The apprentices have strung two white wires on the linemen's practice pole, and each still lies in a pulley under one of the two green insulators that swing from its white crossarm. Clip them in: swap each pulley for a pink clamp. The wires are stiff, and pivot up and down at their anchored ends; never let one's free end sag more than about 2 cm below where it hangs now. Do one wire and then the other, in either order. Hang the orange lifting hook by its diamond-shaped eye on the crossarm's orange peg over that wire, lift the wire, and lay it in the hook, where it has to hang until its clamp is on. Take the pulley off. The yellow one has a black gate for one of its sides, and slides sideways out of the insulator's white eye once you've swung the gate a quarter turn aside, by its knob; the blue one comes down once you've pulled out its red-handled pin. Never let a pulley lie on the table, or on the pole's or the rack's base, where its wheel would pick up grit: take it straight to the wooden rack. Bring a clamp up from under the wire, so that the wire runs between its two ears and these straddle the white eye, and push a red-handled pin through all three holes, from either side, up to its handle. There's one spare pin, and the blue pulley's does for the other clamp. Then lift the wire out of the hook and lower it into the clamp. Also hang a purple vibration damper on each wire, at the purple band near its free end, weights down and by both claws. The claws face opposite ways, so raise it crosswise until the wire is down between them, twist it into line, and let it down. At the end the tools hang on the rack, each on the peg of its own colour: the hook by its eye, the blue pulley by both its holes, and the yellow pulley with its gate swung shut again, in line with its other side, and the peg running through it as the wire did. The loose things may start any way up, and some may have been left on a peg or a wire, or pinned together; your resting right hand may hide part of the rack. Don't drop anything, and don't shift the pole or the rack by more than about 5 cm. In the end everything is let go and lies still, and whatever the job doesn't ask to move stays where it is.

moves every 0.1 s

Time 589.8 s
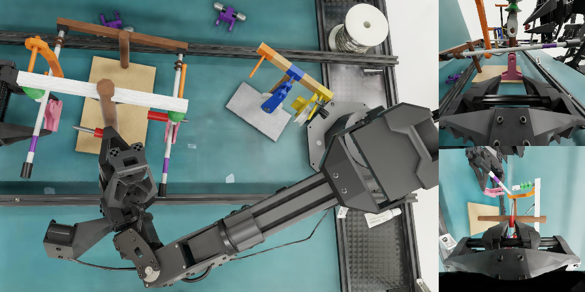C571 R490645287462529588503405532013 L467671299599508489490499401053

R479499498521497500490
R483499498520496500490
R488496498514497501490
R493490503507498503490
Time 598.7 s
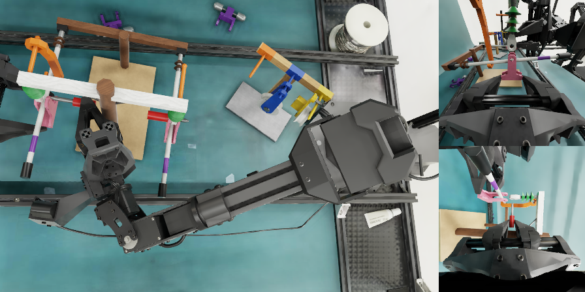C571 R483646299459512590497401511012 L467665299599508489489499401053

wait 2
R499499500 L500498501
R498499500 L500496501
R498499500 L500494501
R498498500 L500493500
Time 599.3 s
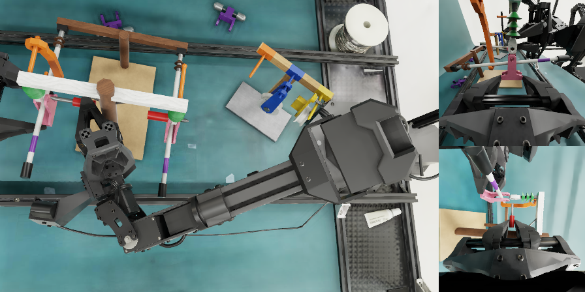C571 R483646299459512590496401511012 L467663300599508490490498401053

R498498501 L501492500
R498498501 L501491500
R498498501 L501494499
R498498500 L501494499
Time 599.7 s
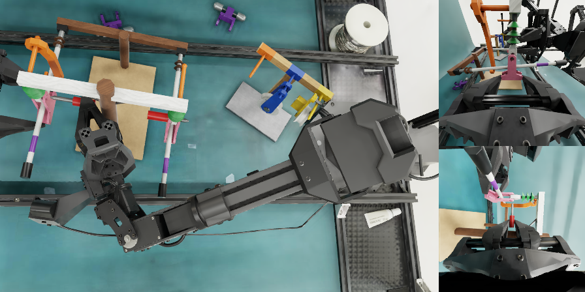C571 R483646299459512590496401511012 L467661300599508490490498401053

R498498500 L501493499
R498499500 L501494499
L501497499
hold
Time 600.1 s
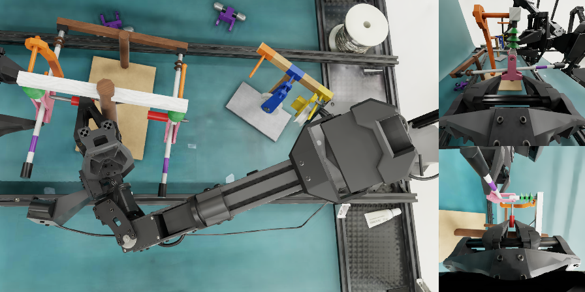C571 R482646299459512590496401511012 L467659300599508490490498401053

hold
hold
hold
hold
hold
hold
R500502500
R500502500
hold
R500502500
hold
R500503500
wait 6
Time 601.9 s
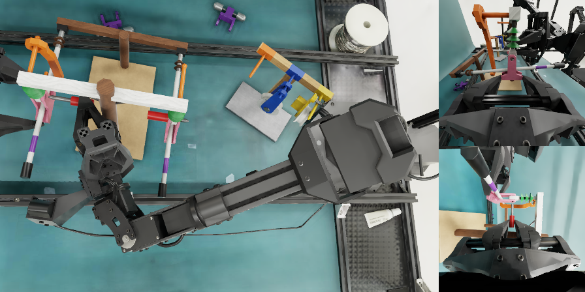C571 R482646299459512590497401511012 L467659300599508490490498401053

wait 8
R499500500500499499490
R498500501
R495501501
R492500501
R492500501
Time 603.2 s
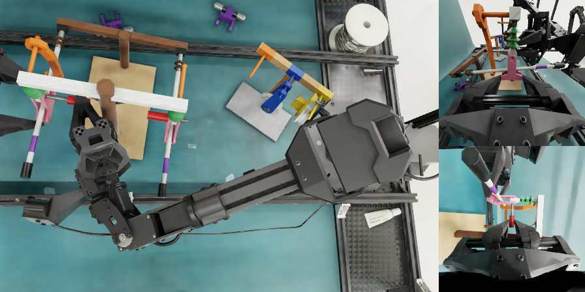C571 R481646299459512590496401511012 L467659300599508490490498401053

R492500500
R491499500
R492499500
R491499500
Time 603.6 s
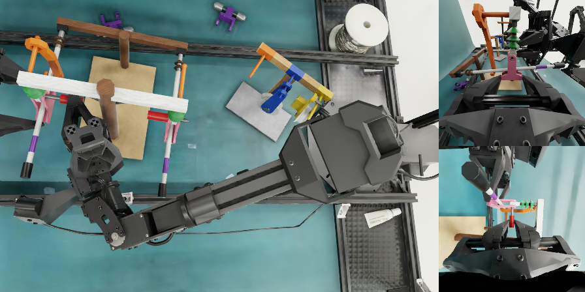C571 R478646300459512590496401511012 L467659300599508490490498401053

R491499500
R492500501
R492499500
R491500501
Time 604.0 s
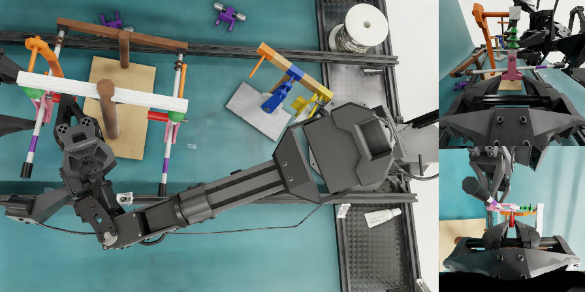C571 R475646300459512590496401511012 L467659300599508490490498401053

R491500501
R492500501
R491499500
R492499501
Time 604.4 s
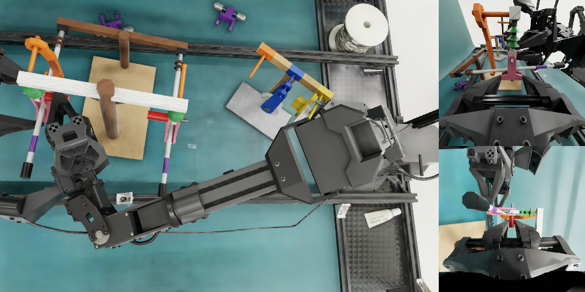C571 R473646300459512590496401511012 L467659300599508490490498401053

R494500500
R496500500
R500500500500500500490
hold
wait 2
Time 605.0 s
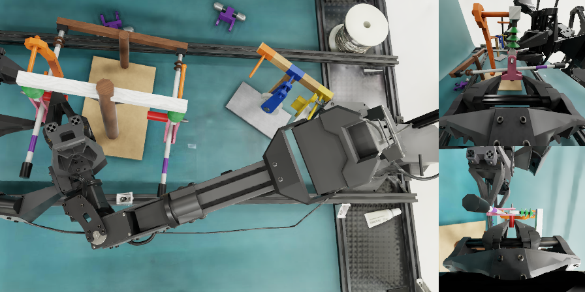C571 R473646300459512591496401511012 L467659300599508490490498401053

R499500500500500500514 L500499499500499500514
R499500500500500500514 L500500499500499500510
R499500500500500500512 L500500499500500500506
hold
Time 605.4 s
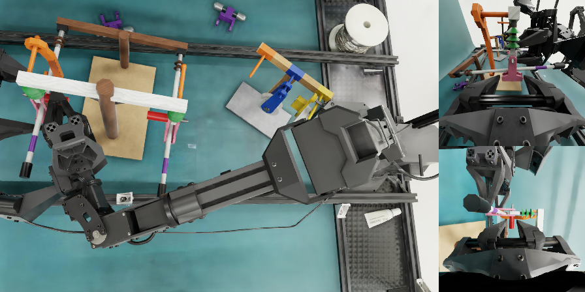C571 R473646300460512591496401511025 L467659299599508490490498401063

hold
hold
hold
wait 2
R506499488 L485499502
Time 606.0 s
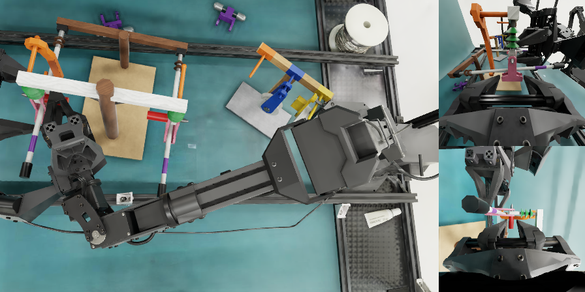C571 R472646300460512591496401511025 L467659299599508489489498401062

R511498477 L470498503
R509499464501495501500 L471492515495496501500
R504501452502490502500 L480488523490493502500
R501503458502489502500 L489490521490493502500
